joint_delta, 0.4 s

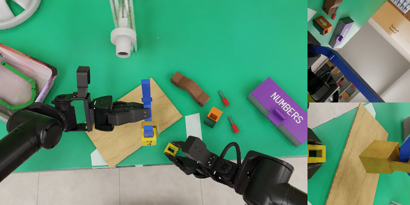R joints -19 -51 61 -113 -41 29 0, 382 -61 20, 43 63 -64, 83 -56 0, 30. L joints -54 38 -89 -68 95 9 -58, 467 16 160, 1 -100 0, -71 -1 70, 12. Camera 207 4 978, 33 -1 -94, -4 -100 0

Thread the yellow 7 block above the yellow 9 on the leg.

R459442457392424581504486 L500500500500500500500488
